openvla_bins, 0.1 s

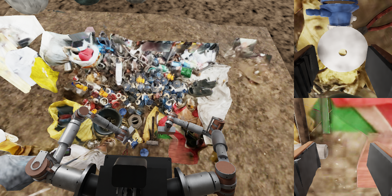R 159 323 1379, -2 47 88, 100 4 0, 48. L -159 359 1352, 1 49 87, -64 67 -37, 45. Camera 1522, 2 -47 -88

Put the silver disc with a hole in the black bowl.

128 128 128 128 128 128 167 111 113 131 127 131 127 152
